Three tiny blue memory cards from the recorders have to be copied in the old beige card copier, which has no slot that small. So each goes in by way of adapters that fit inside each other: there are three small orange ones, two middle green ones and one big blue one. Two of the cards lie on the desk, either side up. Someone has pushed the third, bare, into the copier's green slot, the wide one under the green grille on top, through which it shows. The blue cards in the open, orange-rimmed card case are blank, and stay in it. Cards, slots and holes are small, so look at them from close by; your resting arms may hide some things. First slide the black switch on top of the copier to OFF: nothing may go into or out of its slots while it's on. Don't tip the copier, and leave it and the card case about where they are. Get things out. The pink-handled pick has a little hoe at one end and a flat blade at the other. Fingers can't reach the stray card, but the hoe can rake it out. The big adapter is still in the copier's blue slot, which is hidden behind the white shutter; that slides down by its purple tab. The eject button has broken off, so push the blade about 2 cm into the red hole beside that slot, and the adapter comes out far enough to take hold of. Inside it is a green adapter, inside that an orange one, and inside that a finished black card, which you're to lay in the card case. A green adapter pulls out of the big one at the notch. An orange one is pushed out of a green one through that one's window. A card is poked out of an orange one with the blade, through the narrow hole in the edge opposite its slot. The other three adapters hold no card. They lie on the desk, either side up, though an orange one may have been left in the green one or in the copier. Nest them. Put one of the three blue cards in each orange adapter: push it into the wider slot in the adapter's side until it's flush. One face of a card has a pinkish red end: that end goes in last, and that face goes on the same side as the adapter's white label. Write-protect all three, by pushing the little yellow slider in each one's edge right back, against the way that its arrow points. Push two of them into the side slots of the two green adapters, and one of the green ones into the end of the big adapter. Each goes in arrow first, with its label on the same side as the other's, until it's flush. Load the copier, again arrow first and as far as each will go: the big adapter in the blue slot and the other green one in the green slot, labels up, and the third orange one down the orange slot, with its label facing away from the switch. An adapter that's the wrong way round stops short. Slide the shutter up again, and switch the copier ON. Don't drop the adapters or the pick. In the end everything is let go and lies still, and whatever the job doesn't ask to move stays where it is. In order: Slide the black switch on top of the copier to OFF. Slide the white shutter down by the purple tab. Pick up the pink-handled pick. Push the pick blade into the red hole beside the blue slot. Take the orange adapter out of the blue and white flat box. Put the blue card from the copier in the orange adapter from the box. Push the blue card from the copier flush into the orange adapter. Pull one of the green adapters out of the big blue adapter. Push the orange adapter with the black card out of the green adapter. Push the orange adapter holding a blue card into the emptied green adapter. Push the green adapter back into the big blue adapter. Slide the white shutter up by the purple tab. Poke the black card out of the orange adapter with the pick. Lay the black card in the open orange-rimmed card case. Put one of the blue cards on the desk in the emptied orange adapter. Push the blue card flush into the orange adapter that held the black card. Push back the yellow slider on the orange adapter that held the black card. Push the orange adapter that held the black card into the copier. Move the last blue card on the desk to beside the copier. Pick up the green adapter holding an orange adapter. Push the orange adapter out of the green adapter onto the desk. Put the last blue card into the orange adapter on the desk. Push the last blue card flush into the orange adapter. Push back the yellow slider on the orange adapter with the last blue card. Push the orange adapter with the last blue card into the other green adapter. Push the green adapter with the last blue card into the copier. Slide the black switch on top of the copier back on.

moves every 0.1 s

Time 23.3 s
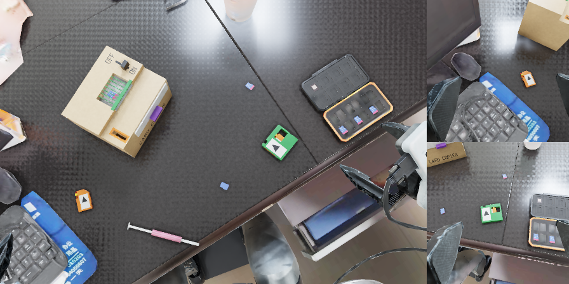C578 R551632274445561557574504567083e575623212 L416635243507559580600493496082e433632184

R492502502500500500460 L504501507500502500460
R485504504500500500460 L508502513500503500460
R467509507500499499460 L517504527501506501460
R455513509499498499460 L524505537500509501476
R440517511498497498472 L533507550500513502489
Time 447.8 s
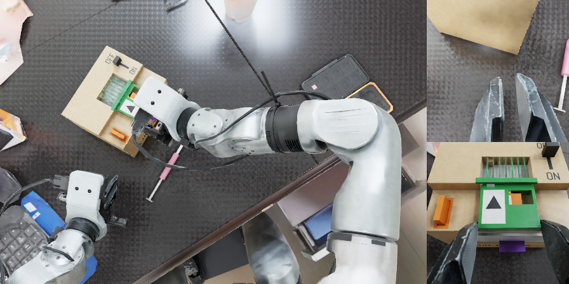C578 R468654296428558540548500588053e539602272 L452666267516565574598500480010e420607204

R495499502
R495499503
R495499503e499507499
R496499503e501507499
R496499503
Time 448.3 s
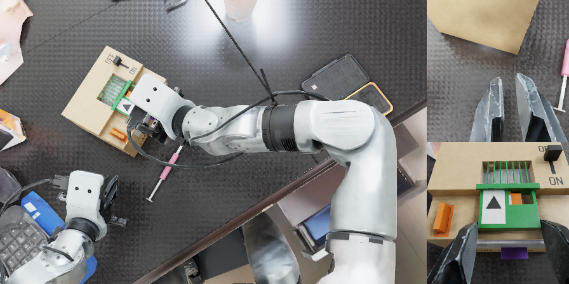C578 R466654297428558539549501587053e538603272 L452666267516565574598500480010e420607204

R495499503
R495499503
R497500503
R497500503
R496500503
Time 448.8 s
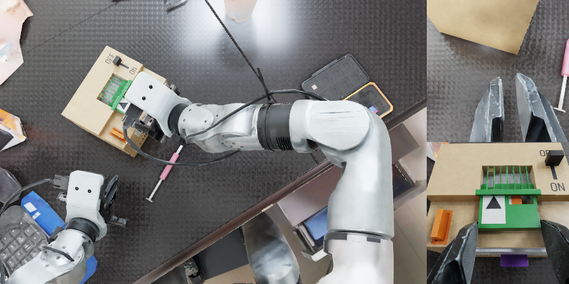C578 R464655298428558539548501588053e537604272 L452666267516565574598500480010e420607204

R495499503
R496499503
R496500503e499506499
R496500503e499507499
R495499504
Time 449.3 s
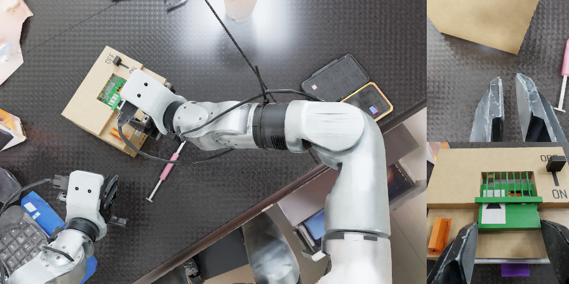C578 R462655299428557539549501587053e535605272 L452666267515565574598500480010e420607204

R497500503
R497500503
R496500503
R496500503
R497500502
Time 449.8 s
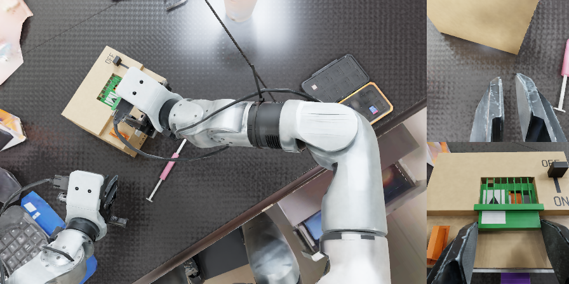C578 R461655300428557539548501587053e534606272 L452666267515565574598500480010e420607204

hold
hold
hold
R500500500501499500514
R500500500500499500509
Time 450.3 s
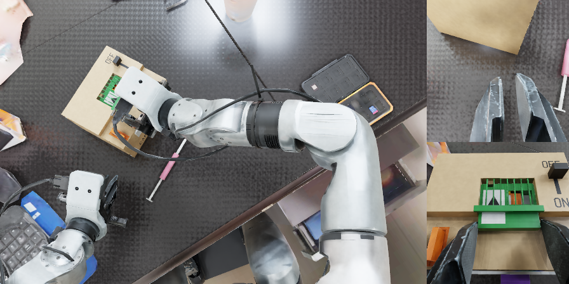C578 R461655300428557539548501588058e534606272 L452666267515565574598500480010e420607204

R500500500500500500507
hold
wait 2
R504500497
R508500495
R510501493501500501500
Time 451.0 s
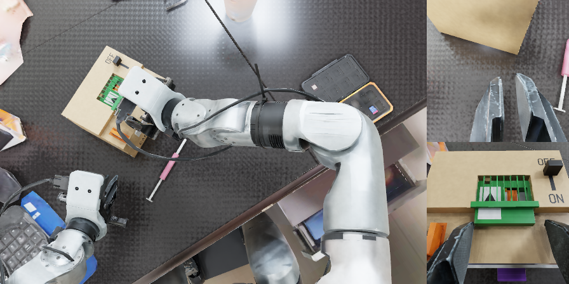C578 R462654300428557540549501587062e535606272 L452666267515565574598500480010e420607204

R510501492
R506501494501500501460
R503501496500499501460
R500502497500499500461
R501502498500499500481
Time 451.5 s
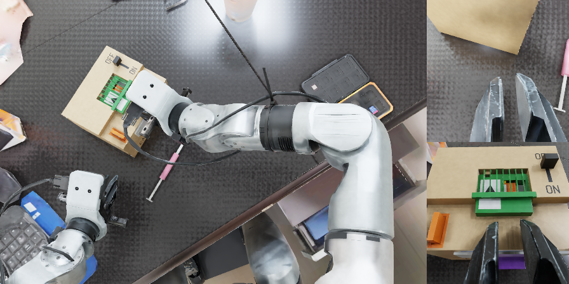C578 R464654299428556541550500587014e538606272 L452666267515565574598500480010e420607204

R501502498500500500492
R500501498
R500502498
R500502498
R500502498
R500502498
R500501498
hold
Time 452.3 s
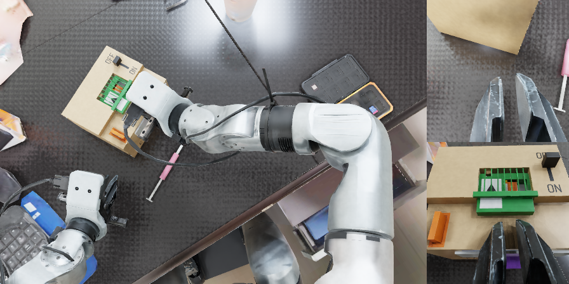C578 R464654298428556541549501587010e538606272 L452666267515565574598500480010e420607204

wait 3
R499501500
R497501501
R496501502
R497500503
R497499503
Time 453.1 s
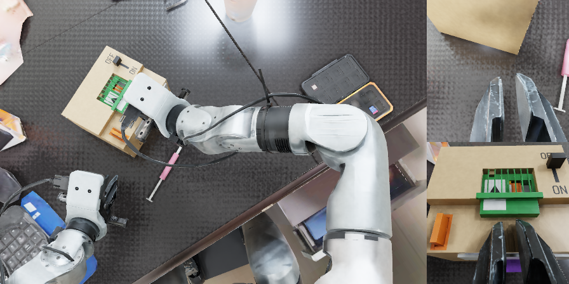C578 R463655298428556540549501587010e537607272 L452666267515565574598500480010e420607204

R496499503
R496499503
R496499503
R496499503
R496499503
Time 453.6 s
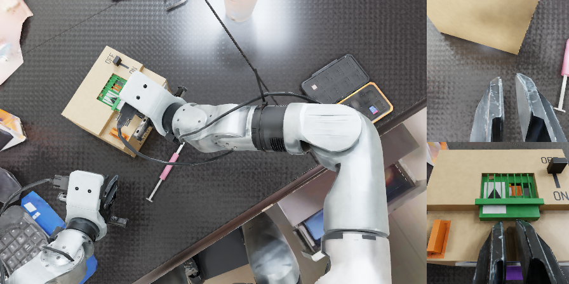C578 R462655299428556541549500587010e535607272 L452666267515565574598500480010e420607204

R496499503
R496499503
R500500500500500500500
hold
hold
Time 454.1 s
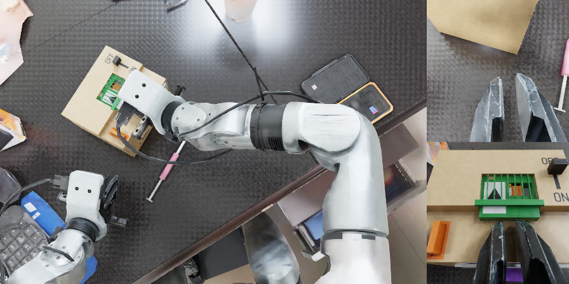C578 R462655299428556540548500587010e535606272 L452666267515565574598500480010e420607204

hold
hold
R506496496 L500492500
R511493493 L500484500
R525491488499501500530 L501470512500503500516
R533491484499502500530 L502461525501506499516
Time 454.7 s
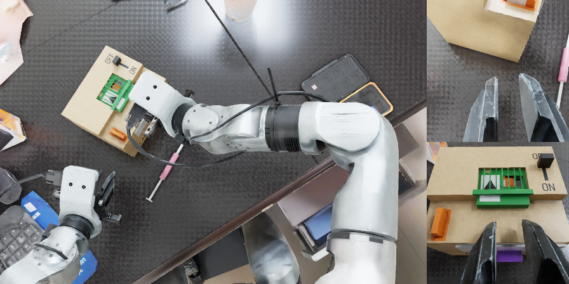C578 R468652298429556542550499586029e542604271 L452659270516564575598501478020e420604205

R549496484498507499518 L501454539502510499510
R556502482497509499500 L498452547502511499500
R562505483498511498500 L496458558502512499500
R562504483498511499500 L495466564503513498500
R562504483498511499500 L493480564503512498500
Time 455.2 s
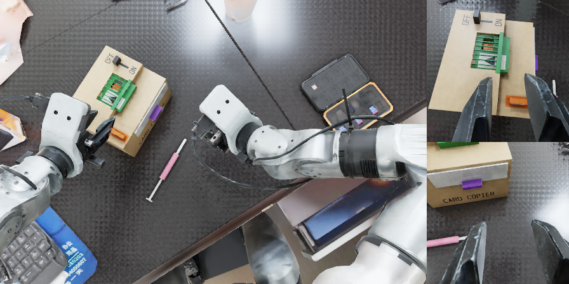C578 R496654293439560552565500576039e561599262 L454643292535562571590498457025e423599218

R563505484498511499500 L488487562505511500500
R562506484497511499500 L488498542505506501500
R563507484497511499500 L487505524504502502500
R564507484497512499500 L489503510503499501500
R564508484497512499500 L495499506
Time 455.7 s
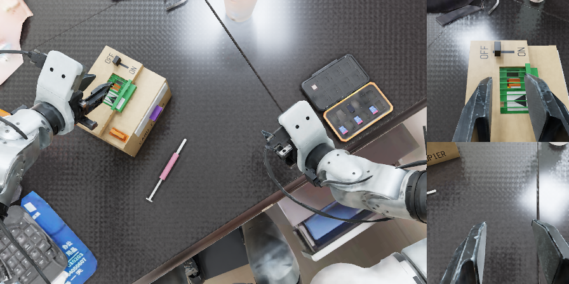C578 R523655289452563561578500562039e573591249 L452645305541560569586499450025e428602229

R557507486497510499500 L496495504
R553507489498509499500 L498495503
R540507491498507499500 L498495503
R531507492498506498500 L498495503
R520506494497504498500 L498495503
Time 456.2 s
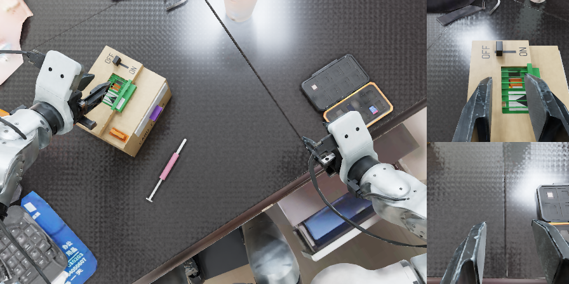C578 R542657286458563566585501553039e575587243 L452645305541560569587499450025e428603229

R514506494497503498500 L498495503
R510506494497503498500 L498495503
R509506494497503498500 L498496503
R509506494497502498500 L498496503
R509506494497502498500 L499496503
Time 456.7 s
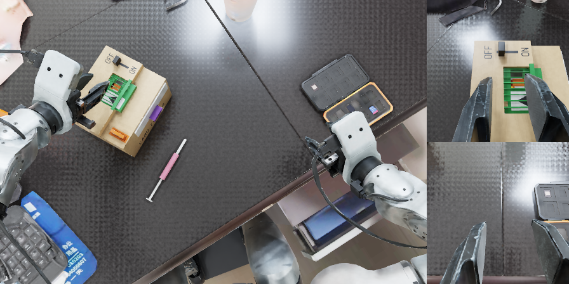C578 R542656286458563566585501553039e575586243 L451645306540559570587500450025e428602229

R509506494497502498500 L500496502
R509506494497502498500 L500496502
R509506495497502498500 L500496502
R509506495497502498500 L500496502
R509506494497502498500 L500496502
R509506494497503498500 L500496502
R509506494497503498500 L500496502
R509506495497502498500 L500497502
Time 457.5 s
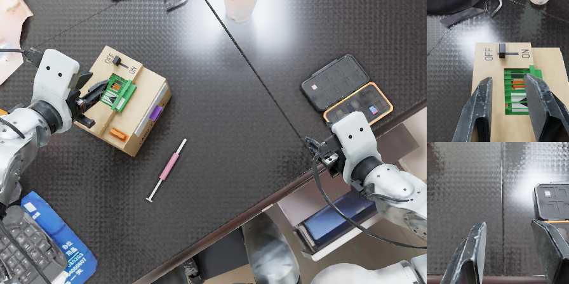C578 R542656286458563566585501553039e575586243 L451644306540559570587500450025e429602229

R509506494497502498500
R509506495497502498500
R509506494497502498500
R509506495497502498500
R509506495497503498500
R509506495497503498500
R509506494497503498500
R509506494497502498500
R508506494497502498500
R508506494497502498500
R509506495497502498500
R508506494497502498500 L504502505
R509506495497502498500 L507503511
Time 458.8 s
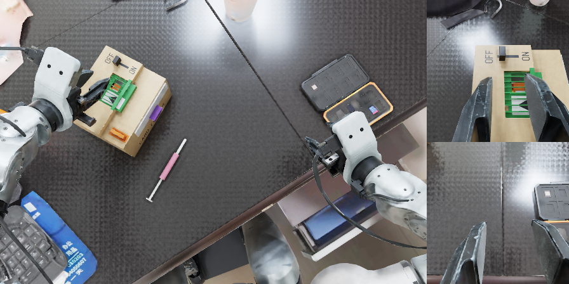C578 R543656286458562566585501553039e575586243 L452644307540559570587500450025e430603230

R509506495497502498500 L511506521
R509506495497502498500 L511508528
R509506495497503498500 L508512522
R509506495497503498500 L499514514500497501500
R509506495497503498500 L496513503500497501500
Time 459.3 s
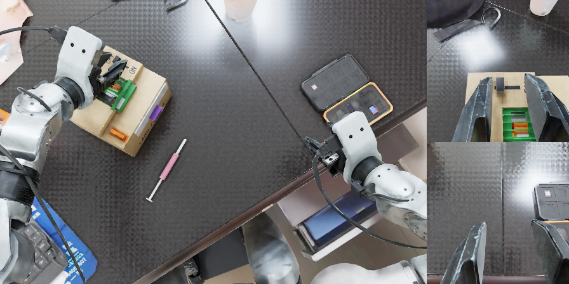C578 R543656286458562566585501553039e575586243 L458647316541558571587500450025e437606238

R508506494497502498500 L501514498
R508506494497502498500 L504510494
R508506494497502498500 L509507492
R508506494497502498500 L512505491
R508506494497502498500 L514505490
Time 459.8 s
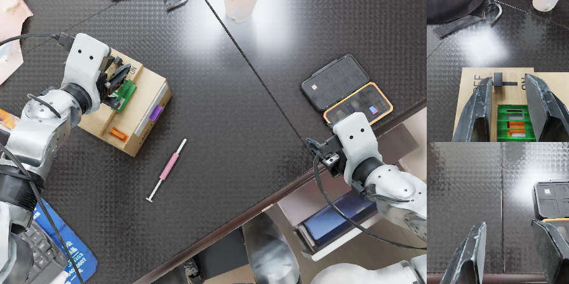C578 R543657285458563566585501553039e575586243 L458649315538558572588503452025e436607237

R507505496498502498500 L515505490
R505503498 L515505491
R503502499 L510505493
R502502499 L507504495
R502501499 L502503497498501498500
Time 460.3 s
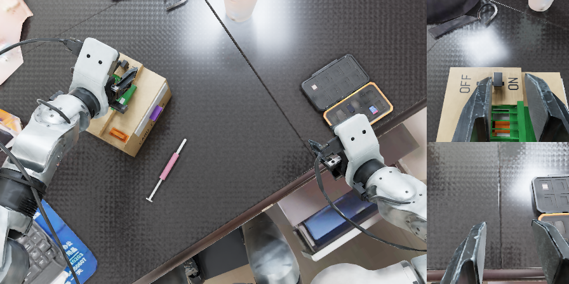C578 R544658285460564565586501551039e575586243 L461649313537558573588503452026e435607236

R502501499 L498502500498502498500
R501501499 L493498496498502498500
R501501499 L488494493
R502501499 L484489485
R501501499 L487488478
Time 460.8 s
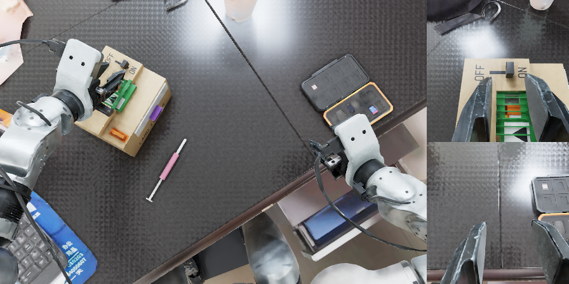C578 R544658285460564565586501551039e575586243 L457647312539558572588501452026e433605234

R501501499 L491489479
R502501499 L498491484
R501501499 L502495491
R502501499 L502498495
R502501499 L503500498
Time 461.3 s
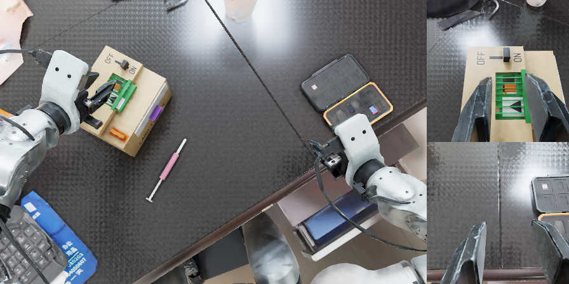C578 R544658285460564566586501551039e575586243 L454644306539559571587501450026e428602229

R501501499
R502501499
R502502499
R501502499
R501501499
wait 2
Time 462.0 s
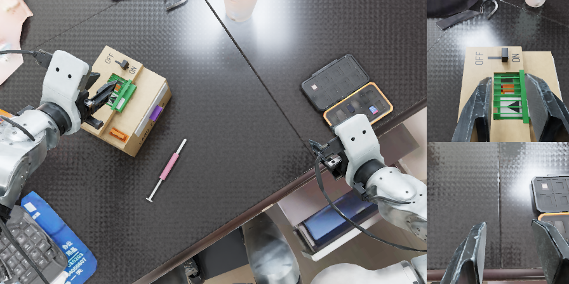C578 R544658285460564565586501551039e575586243 L454644305540558571587501451026e428602229

hold
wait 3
L499497493500500500524
L498493486500500500524
L497486475500500500513
L500482467
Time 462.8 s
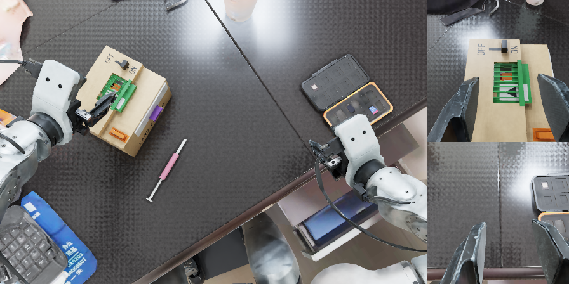C578 R544658285461565565586501551039e575586243 L452641301539559571588501452049e426601224

L501483470
L505487476
L505494487
L503497494
L503500499
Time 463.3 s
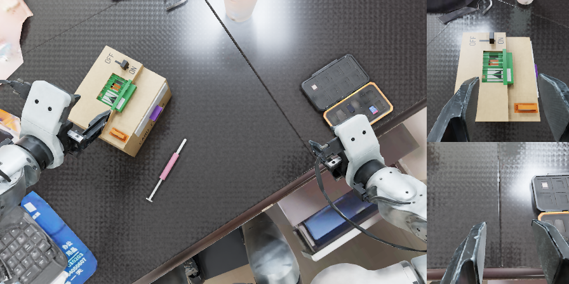C578 R544658284461565565586501551039e575586243 L452636292540558571587500451049e422597216

hold
hold
hold
hold
hold
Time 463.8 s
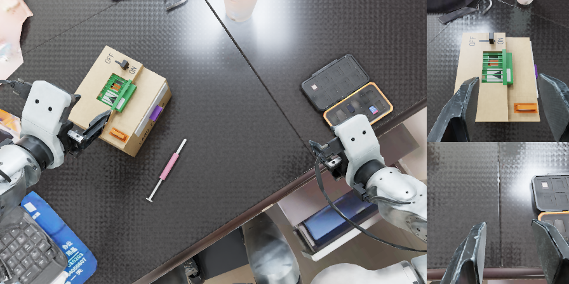C578 R544658284461565565586501551039e575586243 L452636292540558571587501451049e422597216

hold
hold
hold
hold
hold
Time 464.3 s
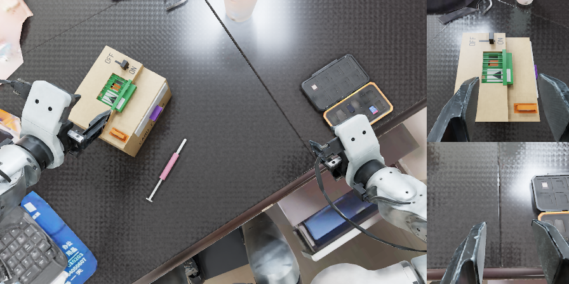C578 R544658284461565565586501551039e575586243 L452636292540558571587501451049e422597216

hold
hold
hold
hold
hold
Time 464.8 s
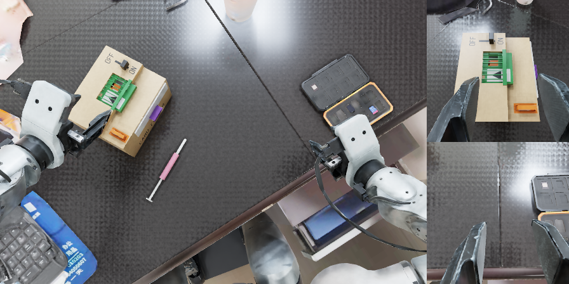C578 R544658284461565565586501551039e575586243 L452636292540558571587501451049e422597216

done
